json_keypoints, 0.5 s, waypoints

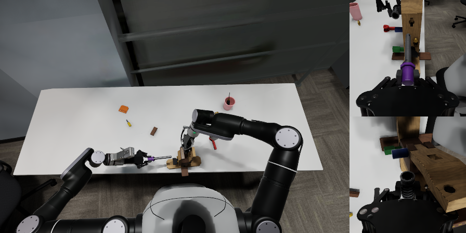R 346 -10 177, -25 30 -92, -97 -5 25, 20. L 300 173 155, 8 -87 -48, -100 -8 -2, 17. Camera 59 29 1159, 43 0 -90, -5 -100 -2
{"right": {"points": [375.8, -46.5, 287.0, 364.9, -9.0, 171.8, 326.5, -11.0, 181.7]}, "left": {"points": [290.8, 277.3, 213.2, 281.7, 171.3, 154.7, 318.4, 174.1, 155.6]}}

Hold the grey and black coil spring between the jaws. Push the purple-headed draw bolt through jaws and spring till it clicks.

{"right": {"points": [376.0, -46.6, 286.9, 355.4, -9.5, 174.2, 336.1, -10.5, 179.2]}, "left": {"points": [281.8, 253.1, 224.5, 281.6, 147.4, 166.9, 301.5, 148.9, 167.5]}}
